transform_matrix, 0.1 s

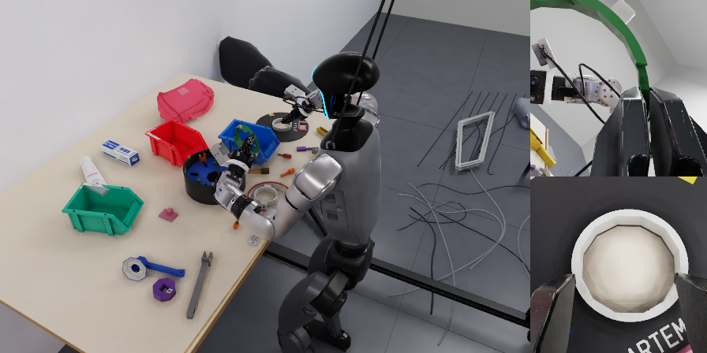R 346 -358 48, 73 -1 -69, -2 -100 -1, 48. L 276 -16 189, 12 -88 45, -62 29 73, 4. Camera -285 827 881, 40 -66 -64, -85 -52 0
right matrix: 0.686 -0.024 0.728 0.346 -0.026 -1.000 -0.009 -0.358 0.727 -0.013 -0.686 0.048; gripper: 0.048
left matrix: 0.776 -0.618 0.124 0.276 0.368 0.286 -0.885 -0.016 0.511 0.732 0.450 0.189; gripper: 0.004

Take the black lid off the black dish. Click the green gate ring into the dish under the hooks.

right matrix: 0.573 0.156 0.804 0.350 -0.012 -0.980 0.198 -0.314 0.819 -0.123 -0.560 0.078; gripper: 0.026
left matrix: 0.777 -0.618 0.122 0.276 0.367 0.287 -0.885 -0.016 0.512 0.732 0.450 0.189; gripper: 0.000
